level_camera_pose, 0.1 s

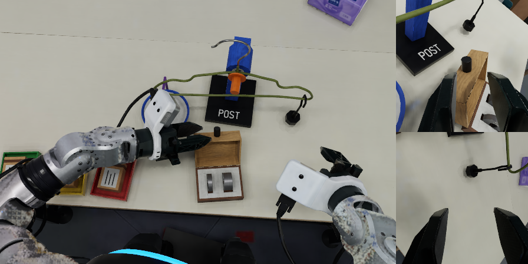R 197 565 158, -4 72 69, 35 -64 68, 44. L 6 613 227, 87 40 28, 45 -44 -78, 30. Camera 712, 0 94 35, 100 0 0
R549641289496572569535436568044 L502653307587540528545456422030

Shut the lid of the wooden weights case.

R553642290498567574537432563045 L501653307587540528545457422030
